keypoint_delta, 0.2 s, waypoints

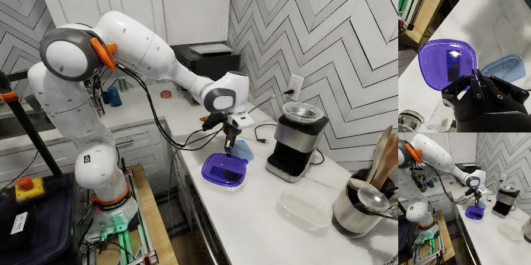R 121 526 581, -3 100 -7, 36 8 93, 11. Camera 593, -1 58 82, 100 2 0

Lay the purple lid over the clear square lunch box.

R509491502504501511496499490
